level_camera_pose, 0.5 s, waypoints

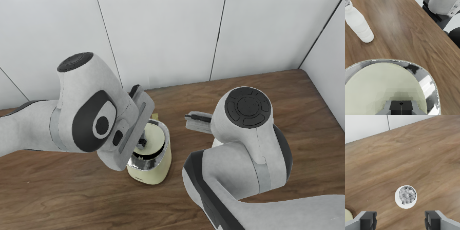R 136 564 304, 8 93 35, 97 0 -24, 51. L -83 570 275, 32 94 -11, -34 0 -94, 0. Camera 752, 0 84 54, 100 0 0
R534641326508593535597500476051 L479643319532594489466500406000

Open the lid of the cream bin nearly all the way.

R536640327513593533594500466056 L482628329532594489466500406000
